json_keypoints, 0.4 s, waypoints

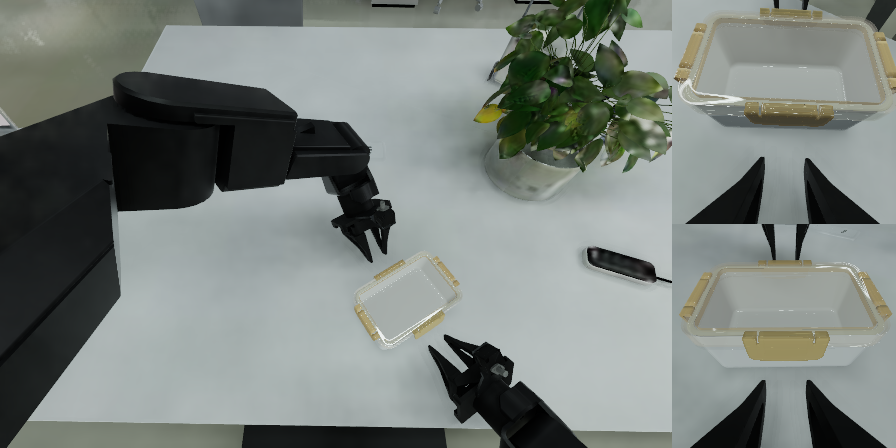R 286 -150 59, 74 45 -49, 52 -86 0, 31. L 454 -49 63, -63 -38 -68, -52 85 1, 30. Base. Camera 221 27 593, 49 0 -87, 1 -100 0
{"right": {"points": [196.3, -203.4, 117.9, 272.5, -127.9, 58.5, 298.7, -171.2, 58.6]}, "left": {"points": [530.0, -3.6, 144.0, 441.1, -27.8, 63.1, 467.3, -70.4, 62.6]}, "base": [0.0, 0.0, 0.000]}

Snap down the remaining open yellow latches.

{"right": {"points": [214.8, -190.4, 119.1, 291.6, -114.2, 61.8, 317.4, -156.6, 61.4]}, "left": {"points": [511.0, -15.2, 139.6, 421.8, -39.4, 59.1, 447.8, -82.0, 58.6]}}
